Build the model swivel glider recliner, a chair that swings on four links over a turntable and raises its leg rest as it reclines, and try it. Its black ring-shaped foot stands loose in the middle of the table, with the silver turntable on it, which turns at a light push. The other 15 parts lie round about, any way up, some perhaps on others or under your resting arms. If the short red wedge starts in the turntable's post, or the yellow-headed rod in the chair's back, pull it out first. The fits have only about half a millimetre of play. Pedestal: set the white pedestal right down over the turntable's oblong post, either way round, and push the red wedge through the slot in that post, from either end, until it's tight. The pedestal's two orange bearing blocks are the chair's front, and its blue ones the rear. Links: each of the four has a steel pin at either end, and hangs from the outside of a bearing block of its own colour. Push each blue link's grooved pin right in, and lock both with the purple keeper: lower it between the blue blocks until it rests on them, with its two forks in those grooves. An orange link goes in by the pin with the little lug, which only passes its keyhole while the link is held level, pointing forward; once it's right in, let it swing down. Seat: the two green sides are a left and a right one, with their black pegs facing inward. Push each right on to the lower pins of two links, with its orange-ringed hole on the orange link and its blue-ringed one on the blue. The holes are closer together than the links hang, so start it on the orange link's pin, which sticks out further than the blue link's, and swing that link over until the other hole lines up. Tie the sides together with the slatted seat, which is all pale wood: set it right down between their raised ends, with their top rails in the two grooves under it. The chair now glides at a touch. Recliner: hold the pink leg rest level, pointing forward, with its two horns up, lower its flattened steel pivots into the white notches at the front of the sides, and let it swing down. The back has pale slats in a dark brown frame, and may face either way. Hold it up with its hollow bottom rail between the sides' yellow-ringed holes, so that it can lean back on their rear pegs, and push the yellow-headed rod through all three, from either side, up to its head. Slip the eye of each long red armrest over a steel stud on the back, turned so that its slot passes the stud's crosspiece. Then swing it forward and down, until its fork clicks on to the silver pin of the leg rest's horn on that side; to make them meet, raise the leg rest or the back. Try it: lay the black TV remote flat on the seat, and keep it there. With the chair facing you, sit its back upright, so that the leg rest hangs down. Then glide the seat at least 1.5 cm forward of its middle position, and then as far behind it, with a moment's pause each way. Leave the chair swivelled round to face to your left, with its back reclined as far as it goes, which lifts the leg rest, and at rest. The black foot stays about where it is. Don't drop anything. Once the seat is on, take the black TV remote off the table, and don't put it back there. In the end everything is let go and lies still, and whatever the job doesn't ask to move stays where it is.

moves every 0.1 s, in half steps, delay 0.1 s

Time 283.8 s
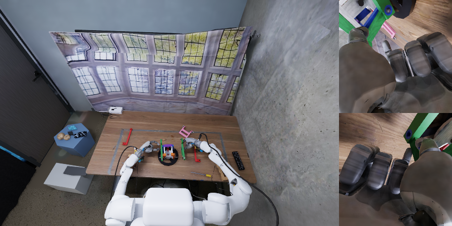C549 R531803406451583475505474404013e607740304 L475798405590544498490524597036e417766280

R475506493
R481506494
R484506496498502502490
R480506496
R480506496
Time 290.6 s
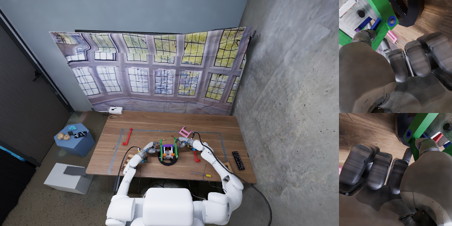C549 R515804409447580471508470405013e599744310 L482801404590544496492524597013e420767282

hold
R497500496
R491500493502498498490
R489500491504498498490
R490500487
R492500485504500500490
R493500487
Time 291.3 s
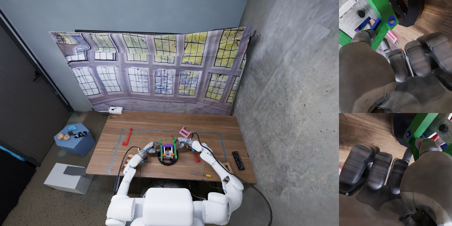C549 R513804407448581473508473404013e599744310 L482801404590544496492524597013e420767282

R497500492
hold
hold
hold
R500500498502500500529 L500500500500500500529
R500500500500500500529 L500500500500500498529
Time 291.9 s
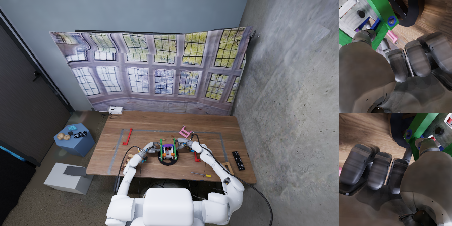C549 R512804407448581474508474404014e600745308 L482801404590544496492524597014e420767282

R510494501500500500522 L490494501500500498521
R520488502 L479488504
R522486503 L473486505
R512492501 L479490506
R510496499 L483492504
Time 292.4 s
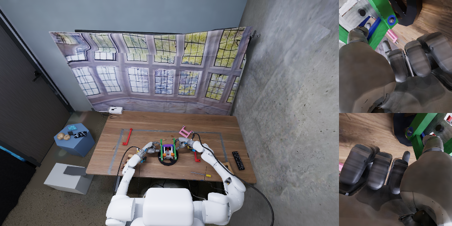C549 R515801407448581474508475404037e602743308 L480800404590543495493525597036e419766282

R512496499 L483490504
R516494500 L479488504
R514492500 L479488504
R514492500 L479488504
R508496499 L485490504
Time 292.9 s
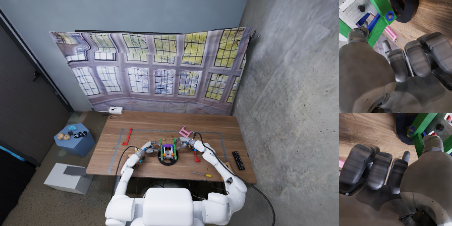C549 R517800407448581474508474404037e603742307 L477799404590543495493525597036e418766281

R504500500 L491494505
L494496503
L496496503
L496496503
L496496503
L496496503
L496496503
L498498502
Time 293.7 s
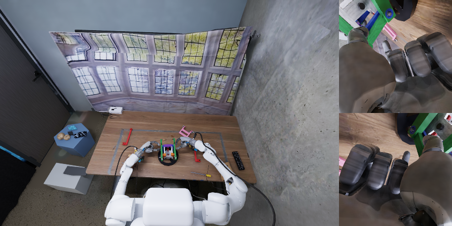C549 R518799407448581474508474404037e603742307 L476798404590543496493525597036e417766281

hold
hold
hold
R523484495500504500535 L478478497
R545466491502508500535 L458458495498504500500
R567474482504516497518 L452448480498510498500
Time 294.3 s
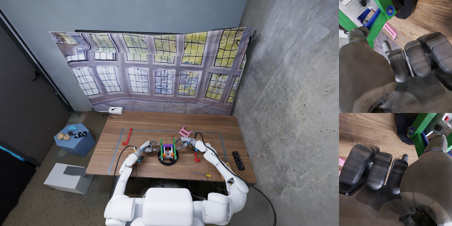C549 R520797406447581475507474404061e605741305 L474796404590543495494525597036e416765281

R568490470505524495500 L456448465499514494500
R565504457502526496500 L461452457497516492500
R538504468500514498500 L473472473498510496500
R540506471500516496500 L477468475497508496500
R550502468502522496500 L476456465495512493500
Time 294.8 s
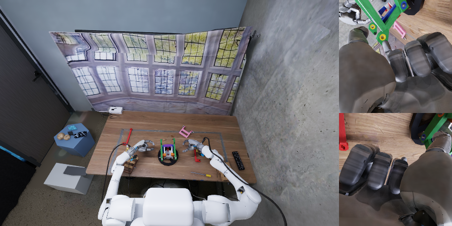C549 R535795400446583486489477403070e615734292 L465784397591538485505527596036e409762279

R564508457503526494500 L467446460495514493500
R540508469502516496500 L477468475497510496500
R538508468502514496500 L479466475495510495500
R550504466502520496500e512480447 L478454467491512493500
R563508459501526494500e510482435 L470440466493512493500
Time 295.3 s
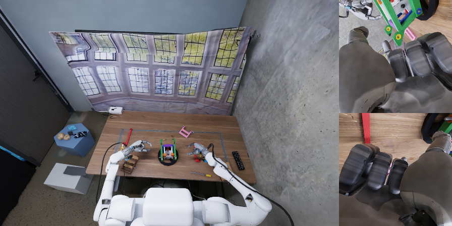C549 R548796393447585500470481407070e621726280 L458772389591530472518531593036e403759278

R540506471500518496500 L481464478497508496500
R540506469502516496500 L491488491
R554502466504522497500 L500502496
R566510455503526494500e491514420
R564510453501526494500e482530413
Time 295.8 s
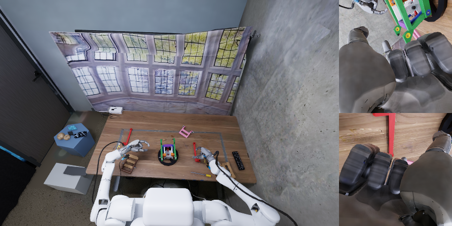C549 R561797385452587512452485414070e622724267 L456767386591528469522532592036e401757277

R564508453500530498500
R565504459502528496500
R563504459504528497500
R565506457504528497500
R564506457502526496500
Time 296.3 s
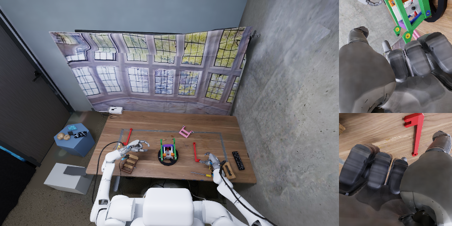C549 R575798376457587524434488426070e618728250 L456767386591528469522532592036e401757277

R565506457502526496500
R565504459502528496500
R565506457502528496500
R563504459503528494500
R565506459503528494500
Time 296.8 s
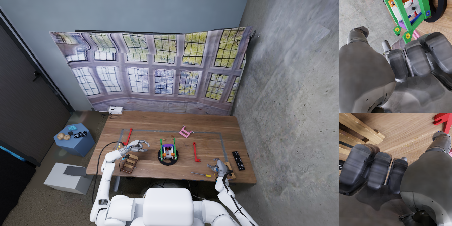C549 R593800366469588537416493446070e611730236 L456767386591527469522532592036e401757277

R563506461502526496500
R563506459504528497500
R567504460505528495500
R563506459502528496500
R556518466502524496500
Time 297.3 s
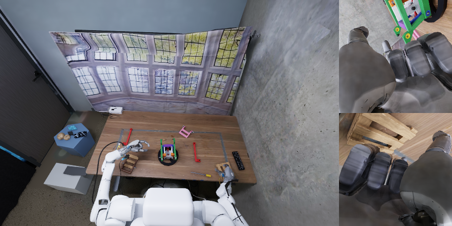C549 R607801357480587545407497464070e604732228 L456767386591527469522532592036e401757277

R547526475502520496500
R536528482502516498500
R528522487502512498500
R523516491502510498500
R512516497500506498500
